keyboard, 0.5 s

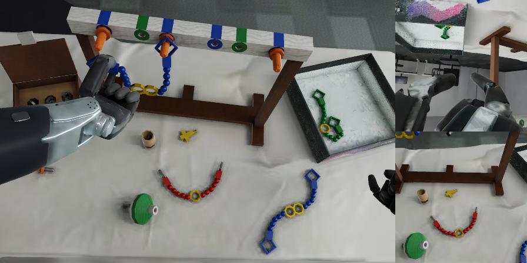R 400 561 164, -19 56 81, -96 8 -28, 22, tips 9 19 126, 9 72 143, -2 35 87, -18 32 83, -36 29 82. L -113 442 312, 9 18 98, -15 98 -16, 13, tips -8 15 126, -4 60 142, 4 34 85, 21 31 80, 37 31 78. Camera 757, 6 91 41, 100 -7 0

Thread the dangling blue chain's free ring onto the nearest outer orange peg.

R> z6 L> d1 r15 w7 j2 x13
